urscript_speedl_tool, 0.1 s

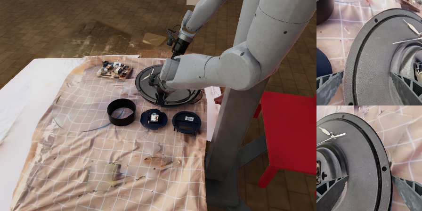R 66 716 1004, -42 85 -31, 14 40 90, 75. L 11 709 762, -22 88 43, 26 -37 89, 76. Camera 752, 0 71 71, 100 0 0

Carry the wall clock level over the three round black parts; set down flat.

speedl(in_tool([-0.001, -0.007, 0.003, 0.00, 0.00, 0.00]), a=5) # right
rq_move(25) # right
speedl(in_tool([0.001, 0.012, -0.002, 0.00, 0.00, -0.03]), a=5) # left
rq_move(24) # left
